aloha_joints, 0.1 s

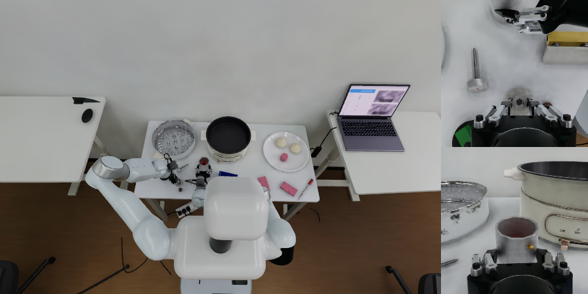R joints -18 90 -72 64 73 20 70, 567 101 37, 91 -2 -42, -2 -100 0, 64. L joints -39 -45 121 -92 -76 17 13, 451 262 37, 13 -23 -97, -87 -49 0, 24. Camera -128 10 1465, 50 -1 -86, 0 -100 1
[-0.678, -0.788, 2.117, -1.605, -1.328, 0.303, 0.223, 0.29, -0.307, 1.568, -1.252, 1.119, 1.275, 0.351, 1.229, 0.77]

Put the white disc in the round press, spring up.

[-0.679, -0.786, 2.116, -1.604, -1.325, 0.302, 0.228, 0.00, -0.307, 1.568, -1.252, 1.120, 1.275, 0.351, 1.229, 0.28]
